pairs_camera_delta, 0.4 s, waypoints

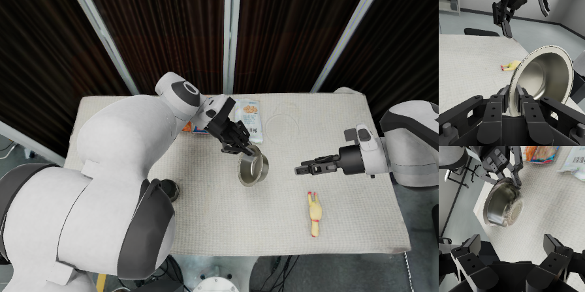R 230 63 711, -85 20 49, 48 -10 87, 85. L 93 11 785, 77 60 21, -40 72 -57, 9. Camera 882, 1 -41 -91

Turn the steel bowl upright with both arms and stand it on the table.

R: position x=+37 y=+22 z=-10 rotation rx=-1.2 ry=+19.7 rz=-8.2 grip=+1 | L: position x=-12 y=+8 z=+32 rotation rx=+0.3 ry=-21.6 rz=+10.3 grip=-9
